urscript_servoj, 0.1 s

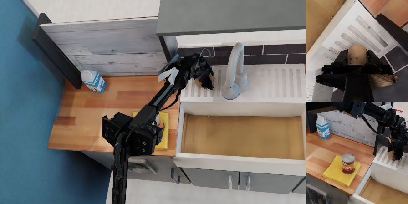R joints -19 41 -14 1 47 28, 441 -150 26, 27 -8 -96, 72 68 14, 33. Camera 9 -246 797, 41 27 -87, 11 -96 -24
servoj([-0.3347, 0.7234, -0.2445, 0.0129, 0.8143, 0.4919])
rq_move(95)

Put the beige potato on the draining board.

rq_move(152)
